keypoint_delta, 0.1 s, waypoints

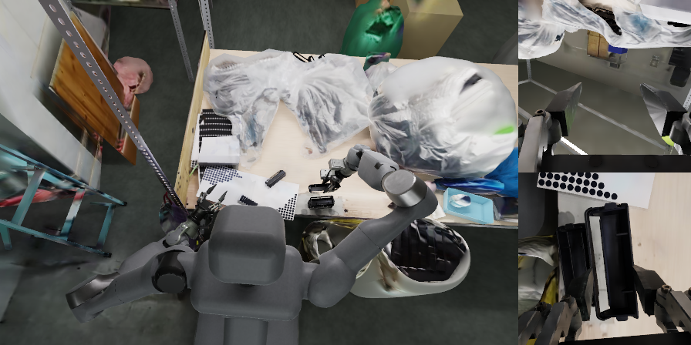R 340 1225 555, -26 97 -2, -8 0 100, 42. L -149 1175 521, 57 0 82, -82 12 57, 62. Camera 1342, 2 89 46, 100 -2 0

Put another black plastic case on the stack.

R503501501499500510500500488 L500500500496501502504500497
